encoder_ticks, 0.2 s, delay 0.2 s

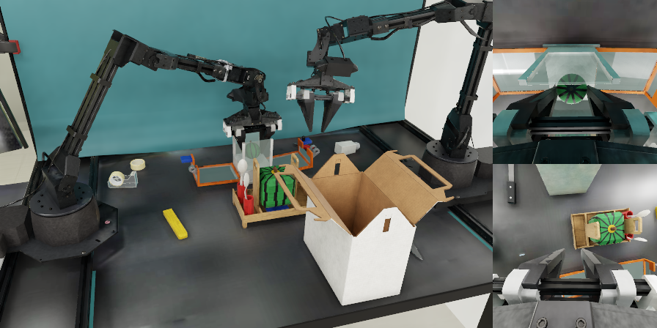R joints -21 -1 15 25 78 -111, 43 -111 203, -39 14 -91, 11 99 11, 24. L joints 23 35 -14 0 69 -70, 201 4 74, 0 -1 -100, 5 -100 1, 44. Camera -811 277 627, 84 -21 -49, -24 -97 0
1807,2036,2215,2331,2931,784,24,2311,2441,1887,2049,2834,1256,44

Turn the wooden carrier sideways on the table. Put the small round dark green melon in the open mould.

1640,1869,2404,2455,2875,707,0,2311,2456,1887,2046,2833,1257,56
